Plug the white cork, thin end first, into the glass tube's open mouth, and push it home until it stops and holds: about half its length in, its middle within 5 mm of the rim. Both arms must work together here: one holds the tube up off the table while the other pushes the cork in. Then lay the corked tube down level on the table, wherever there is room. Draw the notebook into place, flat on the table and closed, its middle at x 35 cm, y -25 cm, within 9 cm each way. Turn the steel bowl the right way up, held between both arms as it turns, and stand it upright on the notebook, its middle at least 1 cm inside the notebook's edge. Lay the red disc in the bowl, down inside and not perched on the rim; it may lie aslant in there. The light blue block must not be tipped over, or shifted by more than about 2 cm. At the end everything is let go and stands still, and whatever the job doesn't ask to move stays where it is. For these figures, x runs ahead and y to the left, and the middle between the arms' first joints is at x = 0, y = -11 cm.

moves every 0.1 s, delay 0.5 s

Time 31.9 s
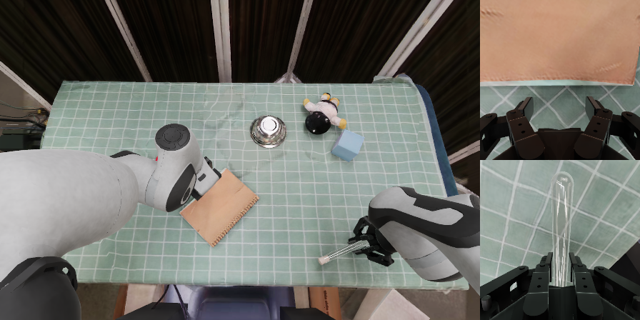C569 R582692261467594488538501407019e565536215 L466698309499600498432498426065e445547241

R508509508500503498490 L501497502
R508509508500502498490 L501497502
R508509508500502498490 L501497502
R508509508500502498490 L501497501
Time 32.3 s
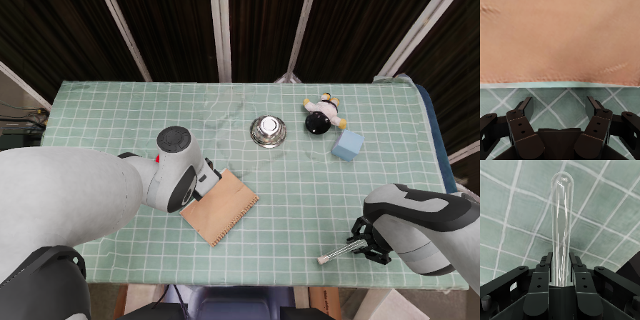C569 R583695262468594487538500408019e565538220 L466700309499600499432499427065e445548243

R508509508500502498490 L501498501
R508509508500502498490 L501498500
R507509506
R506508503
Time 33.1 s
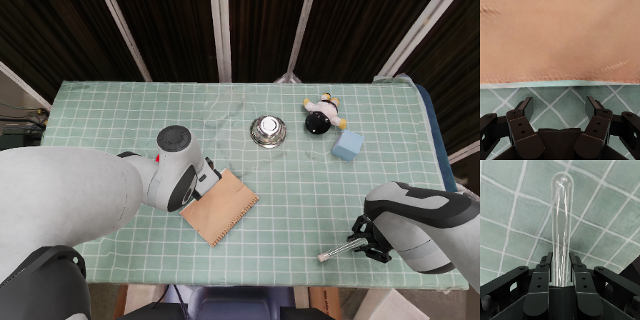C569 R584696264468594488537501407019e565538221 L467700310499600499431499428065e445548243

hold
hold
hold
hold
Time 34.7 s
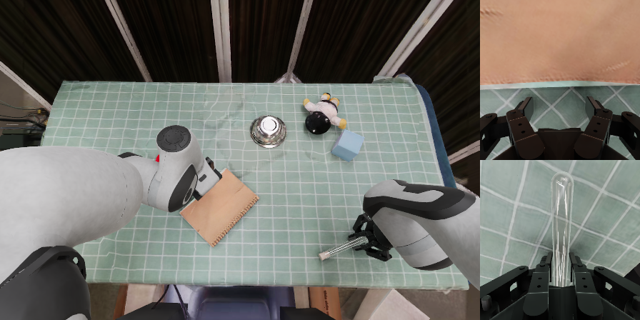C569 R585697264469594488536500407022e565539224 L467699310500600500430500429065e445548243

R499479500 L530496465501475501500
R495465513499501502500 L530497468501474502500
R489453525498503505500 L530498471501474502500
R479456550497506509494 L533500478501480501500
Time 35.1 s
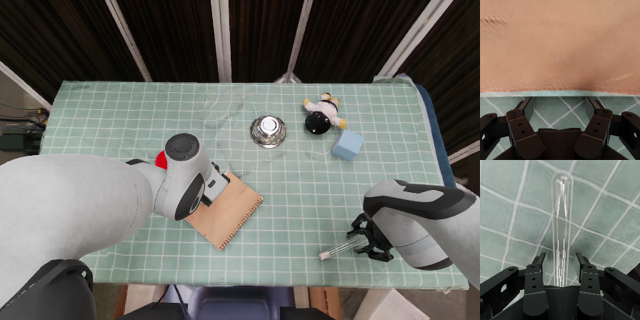C569 R585697264469594488536500407039e565539224 L474700304501600499440500420065e448547241

R474466568496507511494 L535501483501486501500
R472479579494507512487 L537501489501491501500
R470491585493507512493 L538501495501494501500
R472501587491507511486 L538500500501496501500
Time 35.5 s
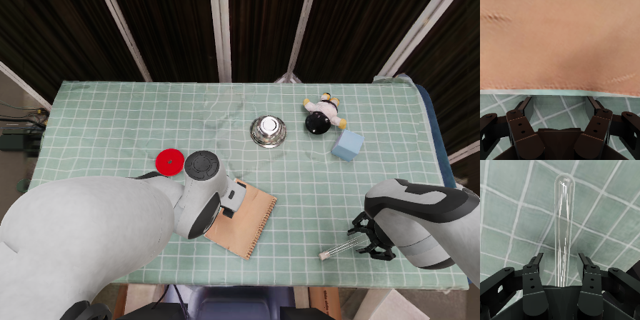C569 R585694266468594487537499407042e565539223 L484700294501600499461500408065e453546236

R474506588490507511493 L537500502500497501500
R476506589490508512486 L519494504499497502500
R477503590491508513493 L502488506499497502500
R479499590492509513486 L493472512498496499500
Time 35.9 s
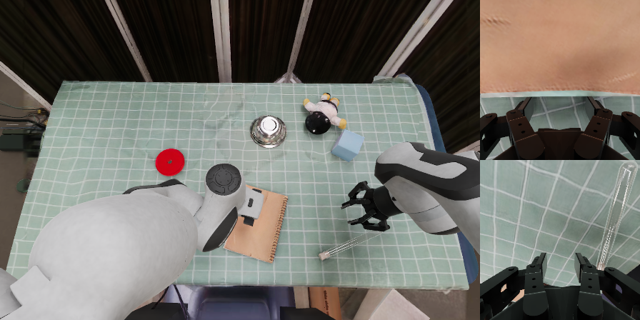C569 R577682286456589490531505405033e564539223 L495700288501600500473500404065e458546233

R481496591493509513492 L490456516498495496500
R481494591493509514486 L490455540496493487490
R481493591494508514493 L492460562495492479490
R482503580494507513492 L491474580495491474474
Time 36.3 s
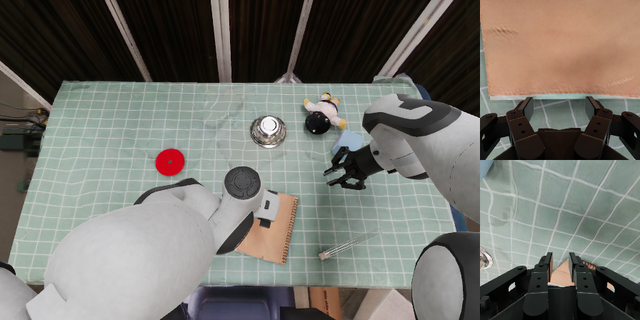C569 R566682313445583489524503403019e562549241 L504698287502600501474501404065e460546231

R484513569495506511500 L492487590495490472483
R489522547495505509500 L496497595496490471469
R494526530495505507500 L502506597496490471483
R499521516495504505499 L506510599496491471469
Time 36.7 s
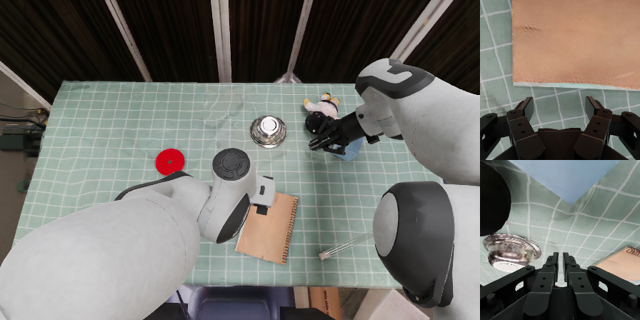C569 R558682336435575491517503402008e563561254 L503690292507600499479500402065e456543229

R503513509496503503499 L507512600497491470483
R505505507496502502499 L510521590498492472478e473563569
R506508504497502500499 L511529579499492475492
R507508503497502500499 L515538555499494479493
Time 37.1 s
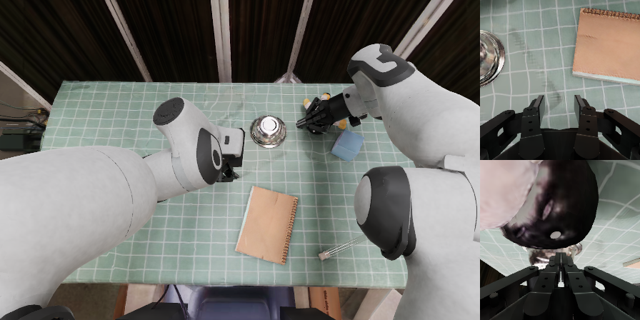C569 R550688358425566494511503401002e567580266 L498679319540592499491502400031e446545238

R508507501496502499499 L517542537499495483500
R510507501496502499499 L517538521499498489500
R510507500496502499499 L516532512499499493500
R510507500496502499499 L513525509499500496499
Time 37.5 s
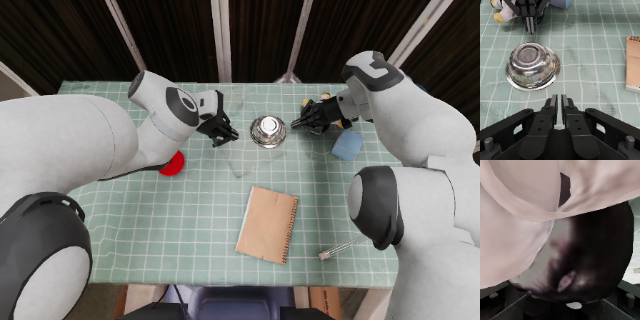C569 R548694361422563494510503401002e568587269 L497679346565576503502502400004e439557255

R510507500496502499499 L511521507
R510507500496502499499 L507516506
R510507500496502499499 L505513505
R510507500496502499499 L504511505
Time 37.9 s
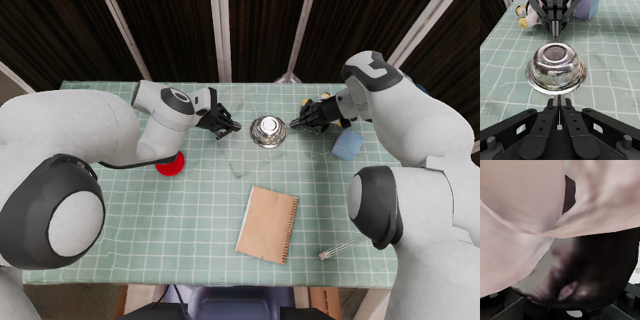C569 R547694362422562494510503401002e568588269 L499688356575565507508501400001e434570265

R510507500496502499499 L504510504
R510507500496502499499 L504510504
R510507500496502499499 L504509503
R510507500496502499499 L503508502
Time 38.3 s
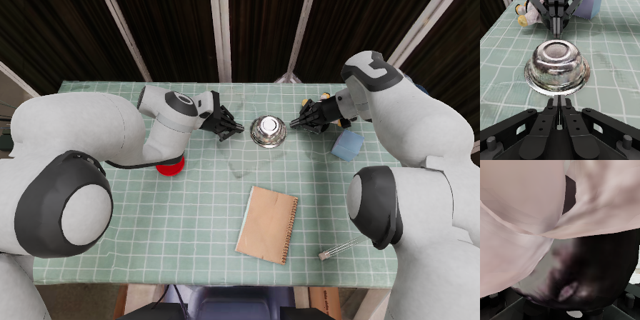C569 R547694362422562494510503401002e568588269 L502693357577563506508500400001e434574268

R510507500496502499499 L503507502
R510507500496502499499 L503507502
R510507500496502499499 L503507502
R510507500496502499499 L503507501
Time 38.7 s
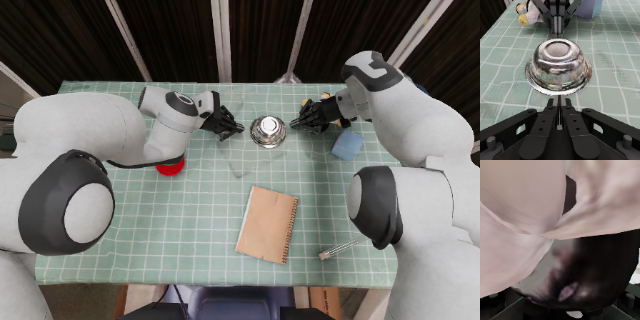C569 R547694362422562494510503401002e568588269 L502693357578563507509500400001e434575269

R510507500496502499499 L503507501
R510506500496502499499 L503507501
R511507500496502499499 L503507501
R511507500496502499499 L503507501
R511507500496502499499 L503507501
R511507500496502499499 L502506501
R511507500496502499499 L502504501
R511507500496502499499
R511507499496502499499
R511507499496502499499
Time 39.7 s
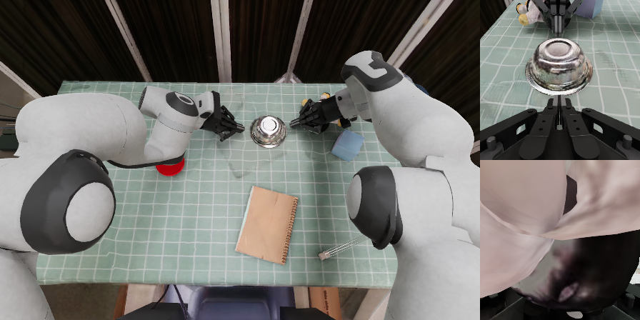C569 R547694362422562494510503401002e568588269 L502694358578563506509500400001e434576269

R511507499496502499499 L498499500
R511507499496502499499 L498499499
R511507499496502499499 L498499499
R511507499496502499499 L498499499
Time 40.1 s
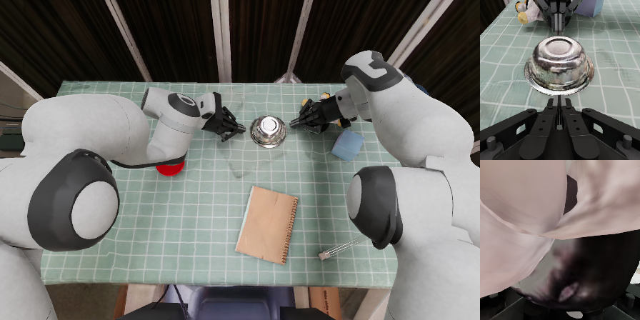C569 R547694362422562494510503401002e568588269 L503696358578562506508499400001e434578270

R503503499497503491499 L500499499
R496499500498503484499 L503499499
R493500499499503476499 L506500500
R492499493499501471499 L508501501
R494497488498500470499 L510502502
R498493486498501471499 L510503503
R505489486498501475499 L509503503
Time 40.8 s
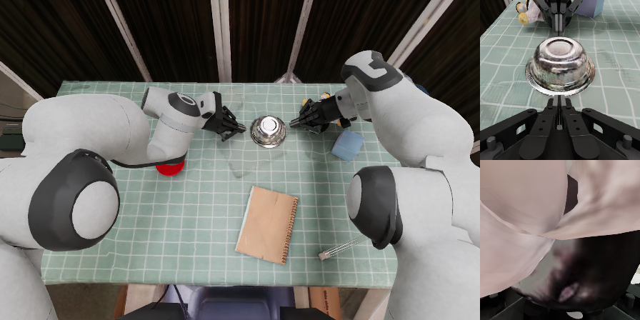C569 R547694363423563495509503400002e567588269 L504695358578562506508500400001e435578270

R508488487498502479499 L508503503
R510490487498502485499 L506504503
R509492488498502491499 L506505503
R506493487497502494499 L509505502
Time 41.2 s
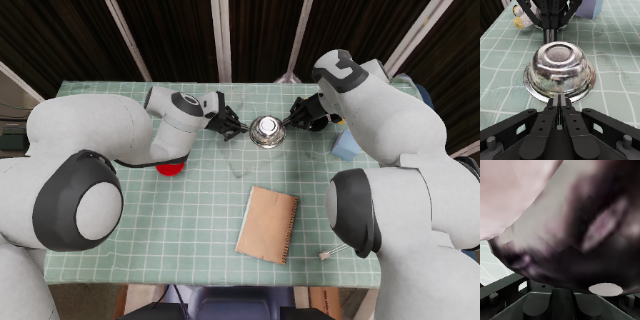C569 R541697365437577497509503400002e558584268 L506695358578562506507500400001e436578270

R503494487496502495499 L512506501
R502494487496501495499 L512506500
R499494486496501495499 L515506499
R496494486496501496499 L517506499
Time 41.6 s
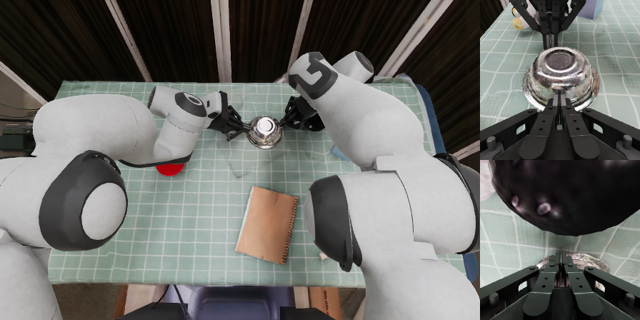C569 R539697365453588498509503400002e549579266 L508696359578562506507501400001e437579271

R494494485496501496499 L518506498
R494494485496501496499 L518506498
R493494485496501496499 L518506498
R493494485496501496499 L518506498
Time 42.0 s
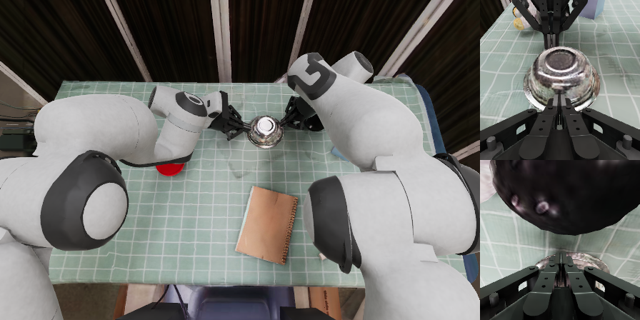C569 R539697365455589499509503400002e549578266 L508696359578562506507501400001e437579271

R493494485495501497499 L517506498
R493494485495501497499 L517506498
R493494485495501497499 L517506497
R493494485495501497499 L517506497
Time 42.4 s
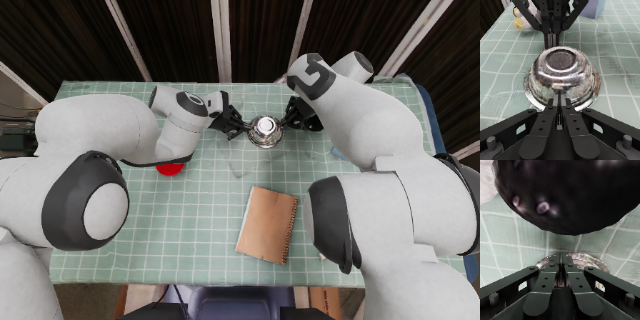C569 R539697365455589500509504400002e549578265 L508696359578563507507502400001e437579271

R493494485495501497499 L517506497
R489490477495503497499 L512506494498501500499
R484486470495505497499 L506505491498503500499
R478486461495507497499 L500505485498506500499
R472485453495509498499 L493505479498509500499
R467486448495510500499 L489504474498511501499
R464487447495510501499 L487504470498512501499
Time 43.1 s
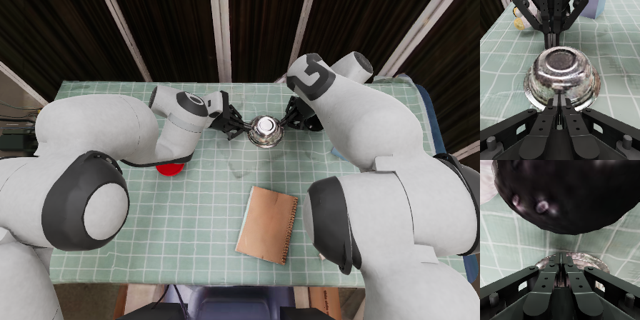C569 R539697365456590500508504400002e548577265 L508696359578563507507502400001e437579271

R464488448495511502499 L487502466497513501499
R464489450496511502499 L488501462497513501499
R465489451496511502499 L488500459497513501499
R466490452496511502499 L488499456498513501499
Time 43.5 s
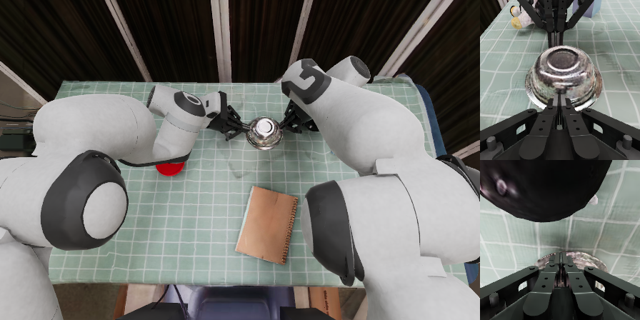C569 R538697361459591503502504400002e546573262 L506696359578562504504502400001e436579271

R469490455497510506499 L488497457498512502499
R473490460497508509499 L487496459497511502499
R482489469498505513499 L487494466497508502499
R491489478500502515499 L487493473497506502499
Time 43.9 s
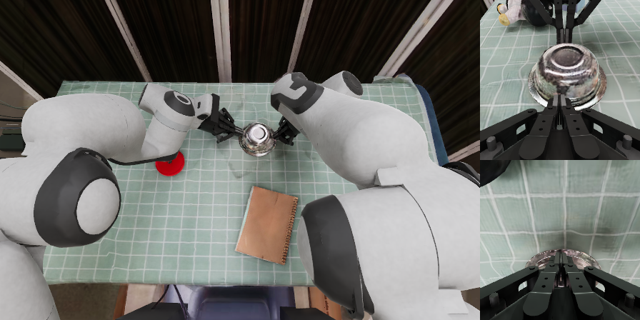C569 R531696351460591506493503400002e543565257 L501697355578562497495502400001e433579271

R497489485501500516499 L487493478497505502499
R502488489500499514499 L486492480497504502499
R504488492500499511499 L486492482498503502499
R505487496501500512499 L483492484498503502499
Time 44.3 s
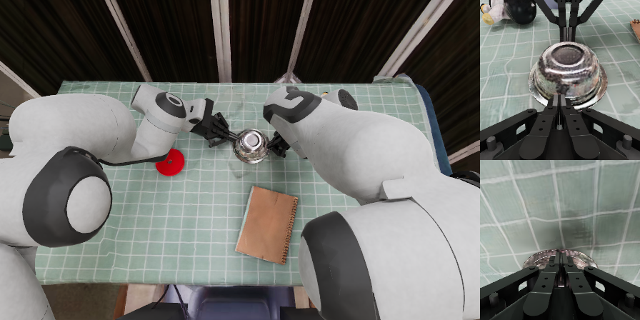C569 R526696342457590509482502402002e542560252 L496698350578562491487502401001e431578270

R504488497502500515499 L482491485498503502499
R505489497502500518499 L480490486498503502499
R507491498502499514499 L483490486498503502499
R506494499502500515499 L486490487499503502499
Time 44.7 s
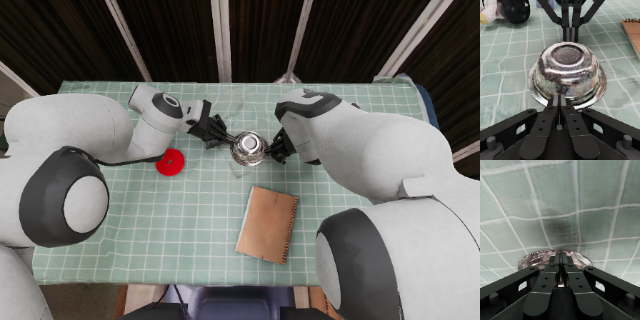C569 R525696338446583510481500402002e546559252 L494698348578562489484501401001e430578270

R503494501503500517499 L489490487499503502499
R500493502502500514499 L491490486499502502499
R501493503501499509499 L491491486498502502499
R501492505501499505499 L491491486498502502499
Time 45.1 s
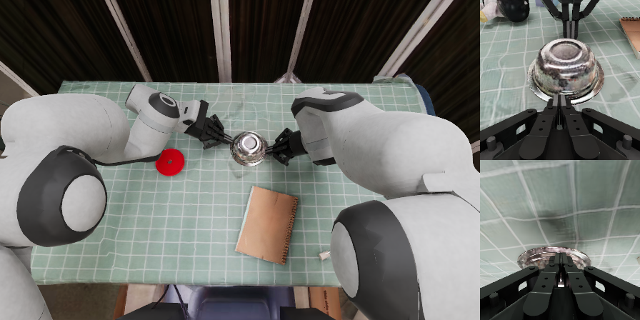C569 R525695337435575512482500402002e551560253 L492698348578562488484501401001e429578270

R499490506501499504499 L491491486498502502499
R499490506501500503499 L491491486498502502499
R500490505501500503499 L491491486498502502499
R501491505 L492491487498502502499
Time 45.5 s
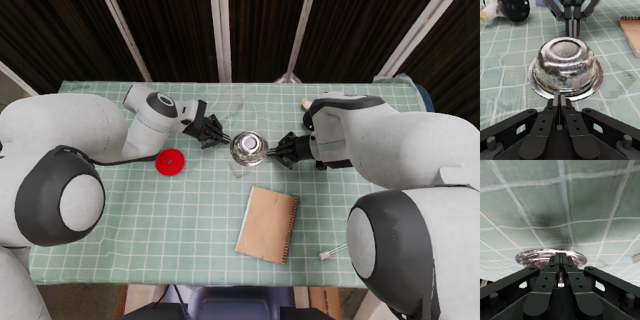C569 R526696336426566514481499402002e556562255 L491698348578561488484501401001e429577270

R502491504 L494493489
R502491504 L497495492
R502491504 L499498495
R502491504 L500500496
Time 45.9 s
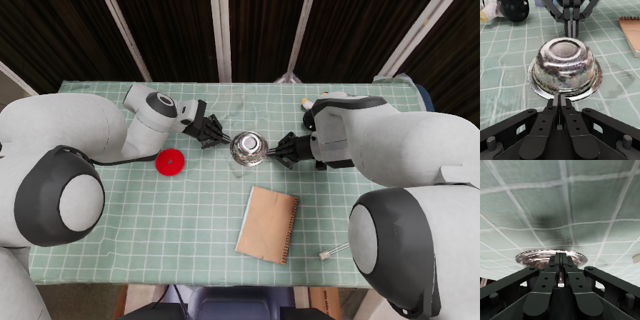C569 R526696336425565514482500402002e556562256 L490697348578562488483501401001e429577270

R502491504 L500501497
R502492504 L500501498
R502494502
R501496500
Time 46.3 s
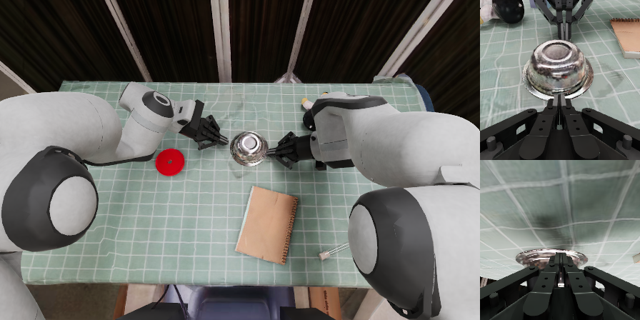C569 R526696336425565514482500402002e556562256 L489695346577562486482501402001e428575268

R500497499
R499498499
R499498499
R500498499
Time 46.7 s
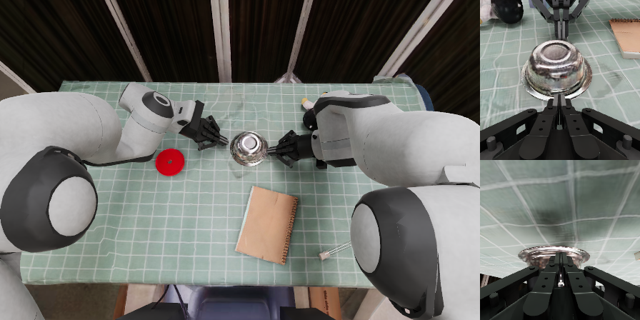C569 R526695337424563514481500402002e557562256 L489695345577562486482501402001e428574268

R500498499
R500498499
R500498498
R500498498
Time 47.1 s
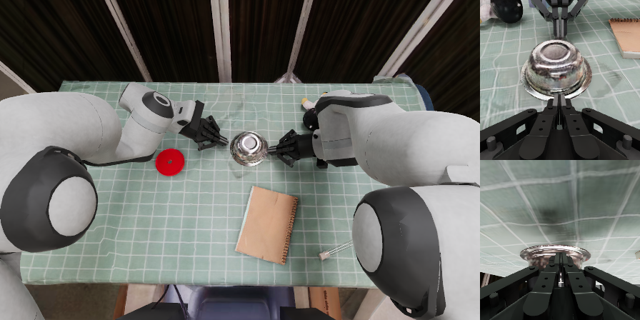C569 R526694337424563515481500402002e558562256 L488695345577562486482500402001e428574268

R501498498
R501498498
R499501501 L503501502
R497504504499501500499 L507503504500502500499
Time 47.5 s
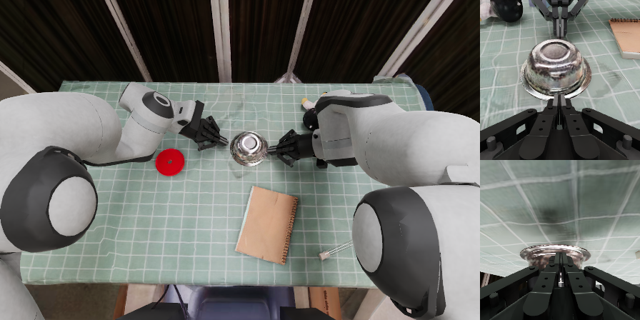C569 R526694338424563515481500402002e557562256 L488695345577563485482499402001e428574268

R496506506 L509504506
R495508508499502500499 L511504508501503500499
R495510508499503499499 L511504511
R496512509499504499499 L511505513
R496512508499504499499 L510507512
R495513507499503499499 L509510511
R494512507499503499499 L510511510
R492511507499503499499 L512512509
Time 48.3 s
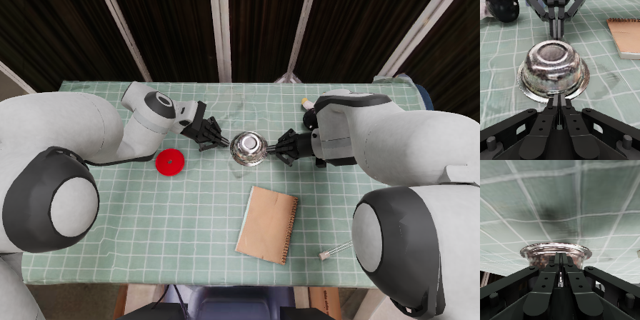C569 R525694338423562515482500402002e557563256 L490695344576563484480499402001e429574268

R489510507499503498499 L515512508
R487509506 L518512508
R487508505 L518512508
R484508504 L520512507
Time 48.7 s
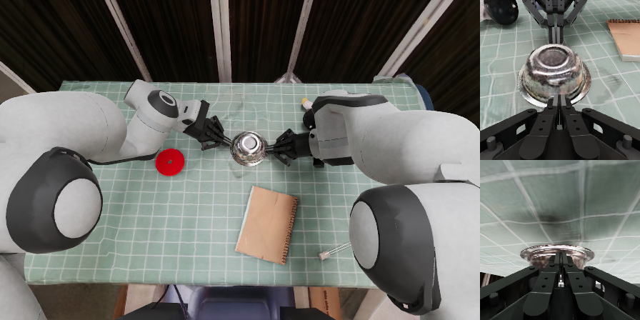C569 R524695339423562515481500402002e557564257 L492695344575564483479499402001e430574268

R481508504 L523512505
R479508503 L525512504
R476508502 L528512503
R474508502 L529512502
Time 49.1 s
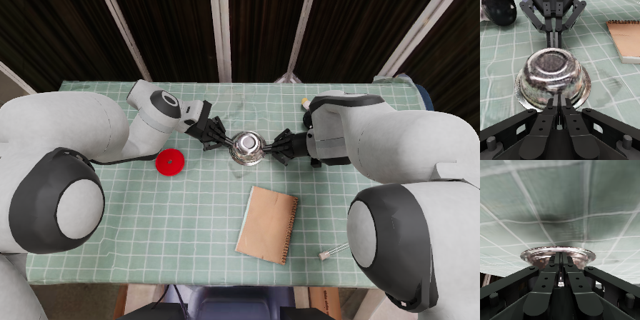C569 R523696340423562516480500402002e557564257 L493695344575564483478499402001e431574268

R474508501 L529512502
R474508501 L529512501
R474508500 L529512501
R474508500 L529512501
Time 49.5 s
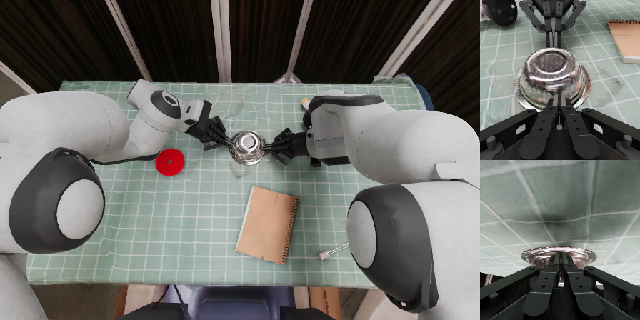C569 R523696340424562517479501402002e557564257 L493695344575564483478500402001e431574268

R474508500 L529512501
R474508500 L529512501
R474508500 L529512501
R474508500 L529512501
R484509500 L519516504
R494510499 L509520507
R500510499 L504519509
R505510498 L498519511
R505510498 L499519511
R504509499 L500517511
R502507500 L502513512
R501505500 L503510512
R497505500 L506510512
